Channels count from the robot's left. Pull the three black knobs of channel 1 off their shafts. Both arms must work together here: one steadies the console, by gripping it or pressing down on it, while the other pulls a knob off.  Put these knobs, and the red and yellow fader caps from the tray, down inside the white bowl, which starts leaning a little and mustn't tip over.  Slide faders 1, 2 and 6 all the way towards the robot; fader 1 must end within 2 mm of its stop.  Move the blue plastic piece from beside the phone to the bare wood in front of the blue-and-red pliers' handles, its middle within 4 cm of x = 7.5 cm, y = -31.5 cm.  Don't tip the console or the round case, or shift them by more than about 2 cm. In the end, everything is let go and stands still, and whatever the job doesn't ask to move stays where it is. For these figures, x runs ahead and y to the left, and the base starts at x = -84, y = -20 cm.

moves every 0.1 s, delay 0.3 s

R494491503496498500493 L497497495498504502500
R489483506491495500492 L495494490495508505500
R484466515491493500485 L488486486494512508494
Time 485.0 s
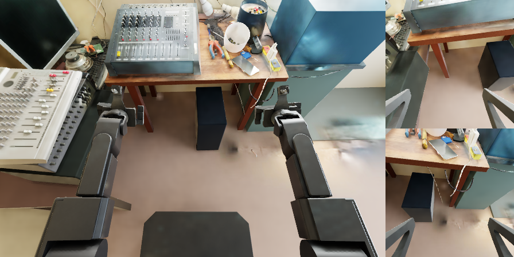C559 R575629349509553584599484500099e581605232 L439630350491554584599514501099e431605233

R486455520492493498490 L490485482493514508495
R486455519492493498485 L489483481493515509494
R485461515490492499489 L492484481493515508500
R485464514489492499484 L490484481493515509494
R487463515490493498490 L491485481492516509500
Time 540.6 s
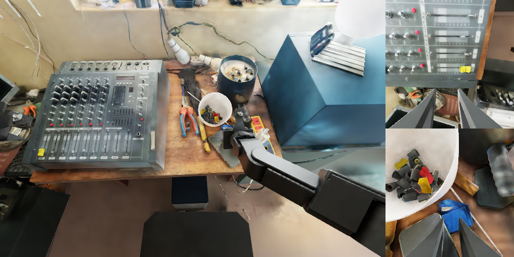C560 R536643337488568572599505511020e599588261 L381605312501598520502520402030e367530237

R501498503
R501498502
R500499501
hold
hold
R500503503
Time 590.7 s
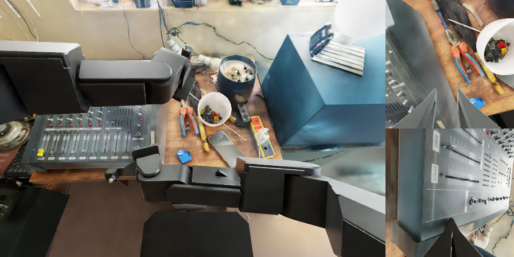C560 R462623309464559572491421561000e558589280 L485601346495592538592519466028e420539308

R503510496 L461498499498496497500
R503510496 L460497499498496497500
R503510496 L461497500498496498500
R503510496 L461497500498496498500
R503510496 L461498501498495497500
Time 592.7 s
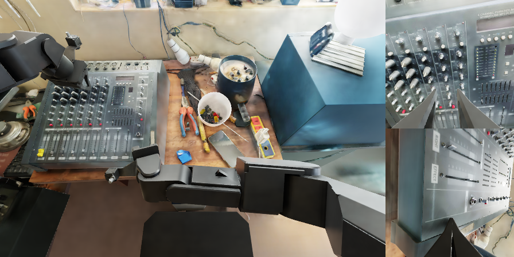C560 R462623309464559572491421561000e558589280 L413600351500597525599504488028e379529274

R504510496 L452493504500493499500e494499489
R503510496 L452492504500493499500e495499491
R503510496 L456495502500493499500
R503510496 L464498499499494501500
R503510496 L473502500499495500500
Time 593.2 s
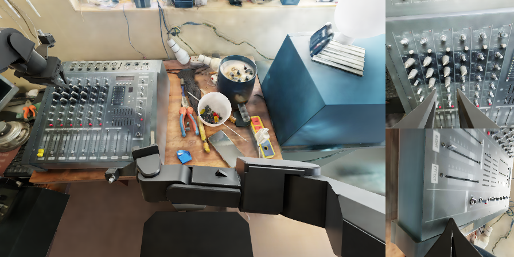C560 R462623309464559572491421561000e558589280 L395599353502597522600499494028e377527271

R503510496 L479504503500497499500
R503510496 L482504503500497499500
R503510495 L491506503
R503510495 L500508504
R503510496 L503509503
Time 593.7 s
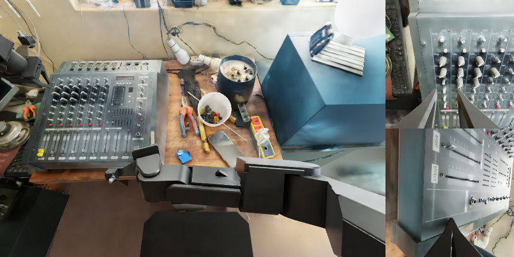C560 R462623309464559572491421561000e558589280 L381601353500598520600500500028e377528270

R503510496 L501509501
R503510496 L500508500
R503510496 L500508500
R503510496 L500509500
R503510496 L501506501
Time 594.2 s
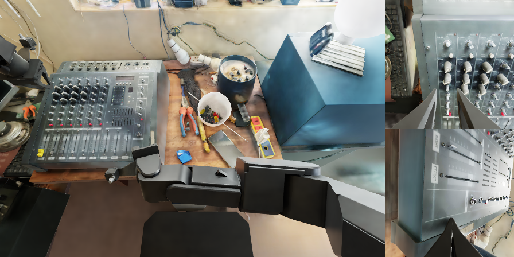C560 R462623309464559572491421561000e558589280 L380604355500598521600499501028e378529272

R503510496 L500503500
R503510496
R503510495
R503510496
R503510496
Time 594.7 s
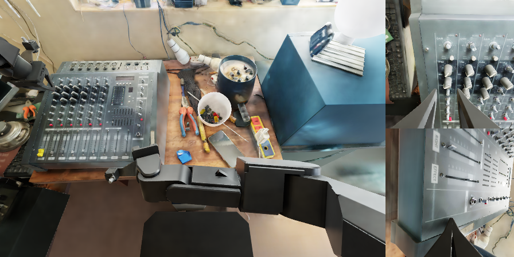C560 R462623309464559572491421561000e558589280 L380606356501598521600499501028e379530273

R503510496
R503510496
R503510496
R503510496
R503510496
R503510496
R503510496
R503510496
R503510496 L500505501
R503510496 L501509501
R503510496 L502511501
R503510495 L503511500
R503510496 L501510501
R503510496 L500510500
R503510496 L500510500
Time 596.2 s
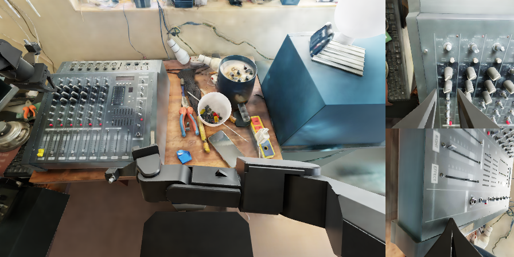C560 R462623309464559572491421561000e558589280 L380609356501598521600499501028e380531274

R503510496 L501510500
R503510496 L501507500
R503510496 L500505499
R503510496 L500503499
R503510496 L500503499
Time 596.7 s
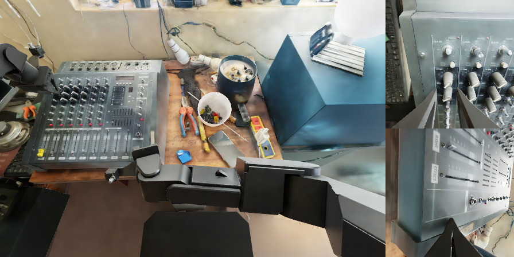C560 R462623309464559572491421561000e558589280 L380612357501598521600498502028e381533275

R503510496 L501502499
R503510496 L501502499
R503510496 L501502500
R503510496
R503510495
R503510496
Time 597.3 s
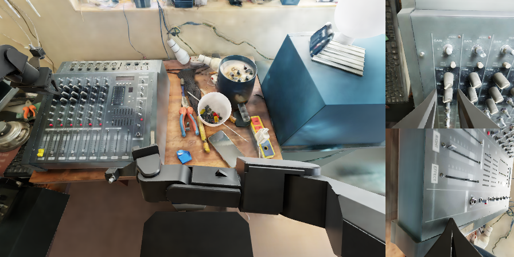C560 R462623309464559572491421561000e558589280 L380613357501598521600498502028e381533276

R503510496
R503510496
R503510496
R503510496
R503510496 L500500500500500500472
R503510496 L500500499500500500472
R503510496 L500500500500500500487
R503510496 L501500500500500500489
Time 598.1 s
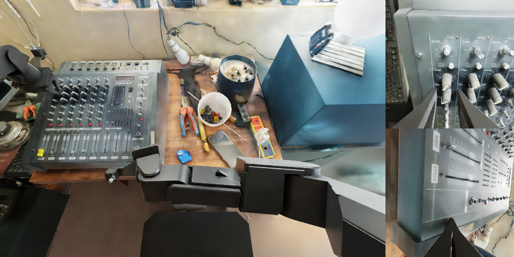C560 R462623309464559572491421561000e558589280 L380613357502598520600498502021e381533276

R503510496 L501500500500500500489
R503510496 L501500500500500500489
R503510496 L501496499
R503510496 L500491499
R503510496 L501487500
R503510496 L502483500
R503510496 L502468495
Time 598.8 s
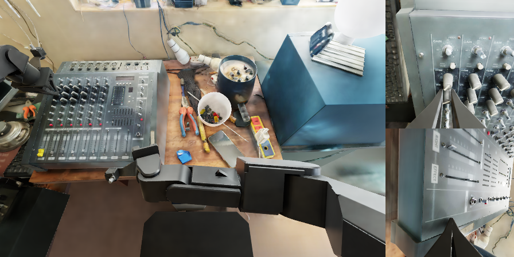C560 R462623309464559572491421561000e558589280 L380613357501598520600499503011e381533275

R503510496 L501454493
R504510496 L499462498503501500490
R504510496 L501477506504501499490
R504510496 L504490506502500498490
R503510496 L504492505
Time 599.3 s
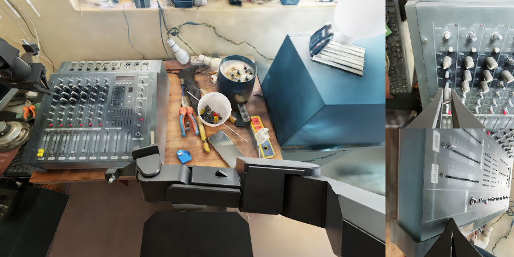C560 R462623308464559572491421561000e558589280 L380604352500598518600500502011e378529271

R504510496 L504492505
R503510496 L504492505
R503510496 L504492505
R503510496 L503494504
R503510496 L502497502
R504510496
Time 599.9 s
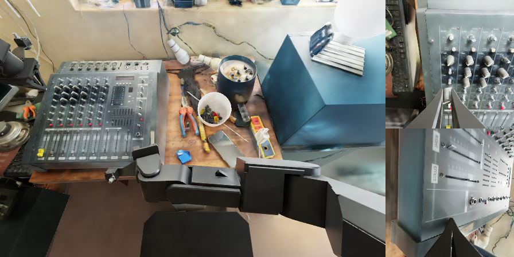C560 R462623309464559572491421561000e558589280 L379601353500598519600499502011e377528270

R503510496
R503510496
R503510496
R504510496
R504510496
R503510496 L512500499501502501490
R503510496 L525500498502503502490
R504510496 L536502496501505502490
R504510496 L538505494501506502490
R504510496 L537508492501506503490
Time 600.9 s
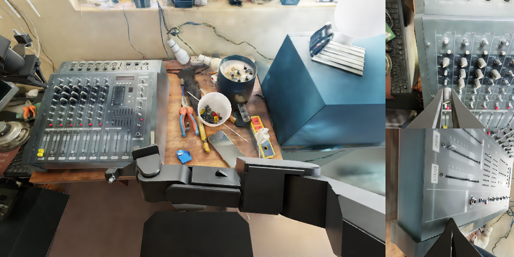C560 R462623309464559572491421561000e558589280 L383599354501598521600498502011e377527270

R503510496 L536510490500507505490
R503510496 L538510491500507505490
R503510496 L541511492500507504490
R503510496 L541512492500508504490e507517507
R503510496 L540512491500507504490e508518508
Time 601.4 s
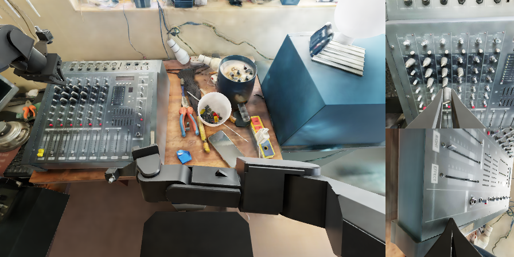C560 R462623309464559572491421561000e558589280 L400597353500597525600500497011e377528270

R504510496 L541510492501505502490
R504510496 L540506495502507503490
R503510496 L539507494501507503490
R504510496 L538509493501506504490
R504510496 L539508493501506504490
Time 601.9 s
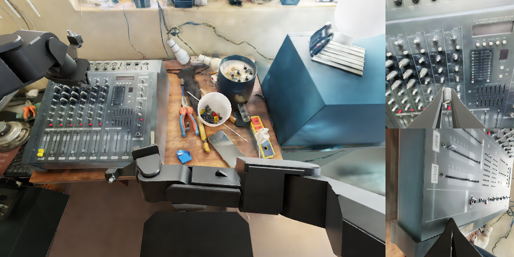C560 R462623309464559572491421561000e558589280 L419598352499596528599504490011e381533275

R503510496 L540507494501506503490
R504510496 L540507495502507503490
R504510496 L538505496502506504490
R504510496 L538504495502506504490
R503510496 L540502498503507503490
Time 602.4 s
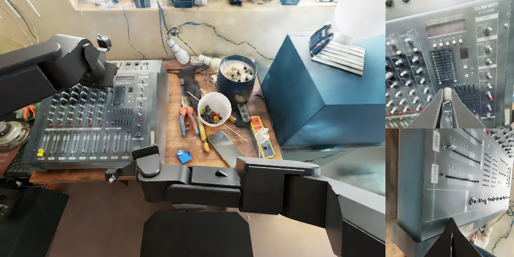C560 R462623309464559572491421561000e558589280 L438600350498596529598507483011e387538282

R503510496 L539502498503506503490
R504510496 L538502498503505504490
R504510496 L538502497503506503490
R503510496 L539501498504506503490
R504510496 L537502498504505504490
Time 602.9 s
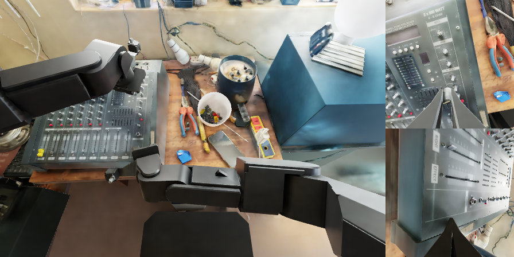C560 R462623309464559572491421561000e558589280 L456601348497595531596511476011e397542291

R503510496 L539502498503506503490
R503510496 L538502498503506503490e531496521
R504510496 L535501500504505503490e532493521
R503510496 L535501499503505504490
R503510496 L536505497502504503490
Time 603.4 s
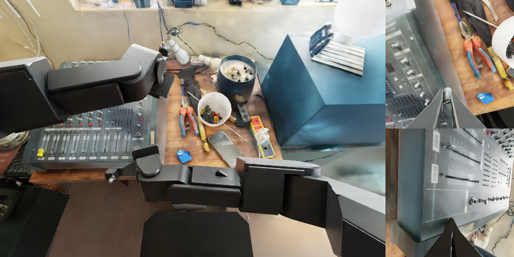C560 R462623309464559572491421561000e558589280 L475601346497594534594515469011e411544300

R503510496 L536506499502504504490
R504510496 L533504502504504504490
R503510496 L534502505505504504490
R503510496 L533503503504503504490e539490514
R503510496 L534503504505503504490e541488513
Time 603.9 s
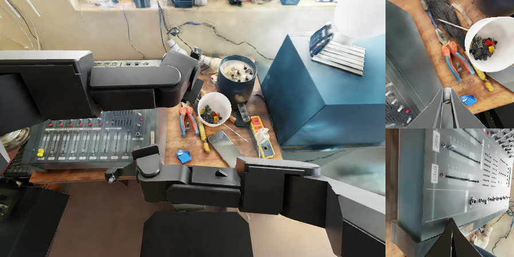C560 R462623309464559572491421561000e558589280 L495601343497593537591518462011e427543309

R503510496 L532507503503504504490
R503510496 L531513504503503503490
R504510496 L524525507501502503490
R503510496 L520534508501501503490
R503510496 L506545509499498503490
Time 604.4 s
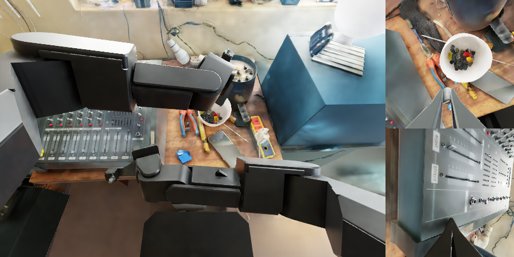C560 R462623309464559572491421561000e558589280 L513601343497591542587523457011e445541314

R503510496 L499547510499499503490
R504510496 L493546512499497503490
R503510496 L493543511499497502490
R503510496 L496537508499497501490
R503510496 L495532506498497501490
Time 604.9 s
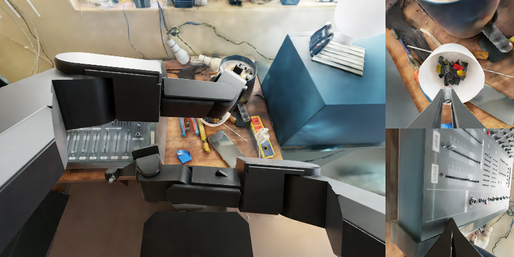C560 R462623309464559572491421561000e558589280 L521615348497589545584526453011e455548312

R503510496 L495528505498498501490
R504510496 L495523504
R504510496 L495518500
R504510496 L497517499
R504510496 L499516499
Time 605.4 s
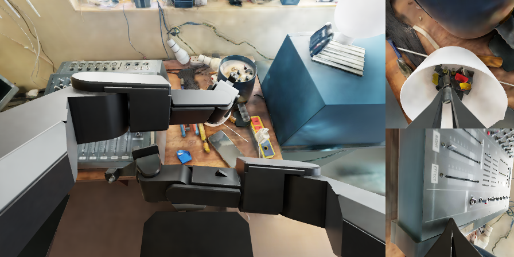C560 R462623309464559572491421561000e558589280 L520627353497589545585526454011e457555309

R503510496 L498517499
R503510496 L497517498
R504510496 L497517498
R504510496 L497517498
R504510496 L498514498
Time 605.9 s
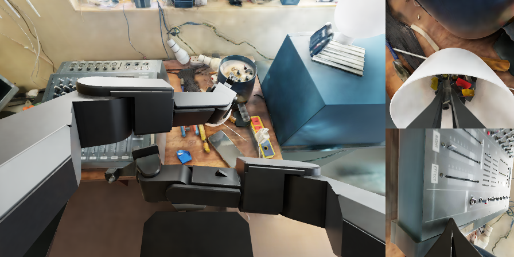C560 R462623309464559572491421561000e558589280 L520631355496589545585526454011e459557308

R504510496 L498511497499499501519
R504510496 L498509496499499501519
R503510496 L498509496499499501515
R503510496 L499509496
R504510496 L499509496
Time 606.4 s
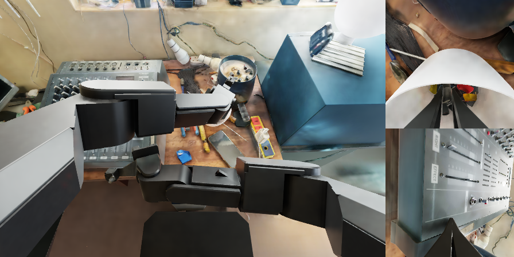C560 R462623309464559572491421561000e558589280 L519634355496589545585527455020e460558308

R503510496 L499507496
R503510496 L498503499
R504510496 L499501500
R504510496
R503510496
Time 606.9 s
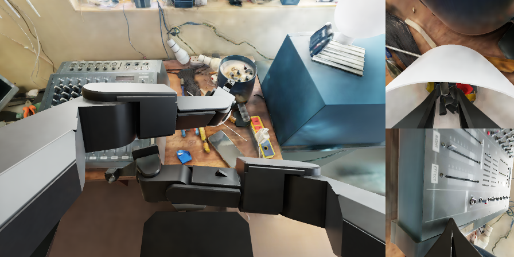C560 R462623309464559572491421561000e558589280 L519635354495590544585526455028e460559307

R503510496
R503510496
R503510496
R503510496
R504510496
R503510496
R504510496
R503510496
R504510496
R503510496
R503510496 L501485495
R504510496 L501470490
R504510496 L508449485501504499500
R503510496 L504435489503503499500
R504510496 L501435490504504498500
R503510496 L500442487503504499500
R504510496 L486457490502502499500
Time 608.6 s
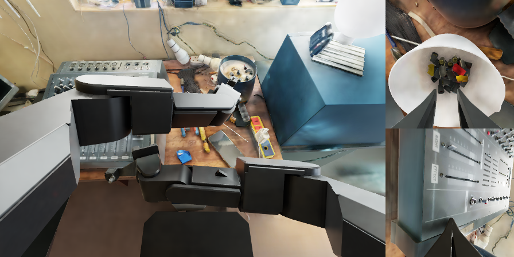C560 R462623309464559572491421561000e558589280 L520625348493591540587525457028e458555309

R503510496 L478465497503501498500e471478505
R503510496 L465478502501498499500
R504510496 L463484506501498498500
R503510496 L463486507501498497500
R504510496 L462488507500497497500
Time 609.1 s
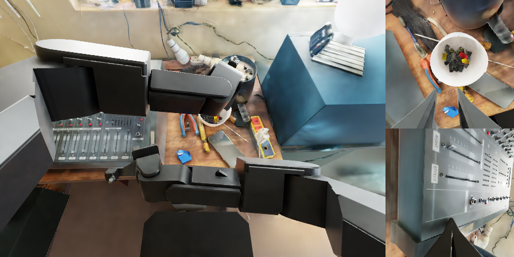C560 R462623309464559572491421561000e558589280 L514605343494591540587524458028e448542314

R504510496 L463491506499497498500e464488494
R503510496 L464493504499497498500e465488493
R504510496 L462491505499497498500
R503510496 L461491505499497498500
R503510496 L462491505499496497500
